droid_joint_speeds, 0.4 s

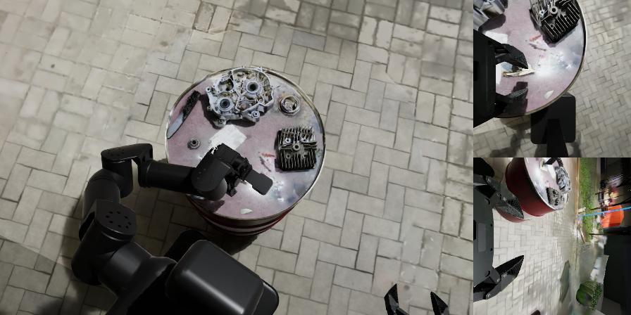R joints 7 -10 -45 -130 26 49 87, 379 -436 209, 75 33 -58, 40 -92 0, 95. L joints -32 39 -60 -121 -46 66 -92, 355 128 57, 0 -14 -99, -100 -1 0, 57. Camera 140 -14 1320, 21 16 -96, 59 -81 0

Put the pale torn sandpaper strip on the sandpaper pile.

[0.00, 0.00, 0.00, 0.00, 0.00, 0.00, 0.00, 0.00, -0.24, 0.12, -0.28, -0.06, 0.38, -0.84, 0.15, 0.39]
